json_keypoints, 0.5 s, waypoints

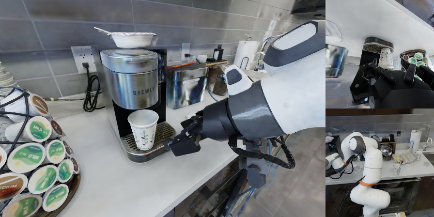R 535 434 137, 71 28 -64, -39 92 -2, 88. Camera 328 606 370, 73 -47 -50, -54 -84 1
{"arm": {"points": [450.0, 400.3, 214.5, 556.1, 384.6, 138.3, 514.3, 484.2, 136.1]}}

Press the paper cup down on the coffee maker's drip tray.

{"arm": {"points": [450.7, 402.5, 214.4, 556.7, 387.1, 137.8, 514.8, 487.1, 136.5]}}
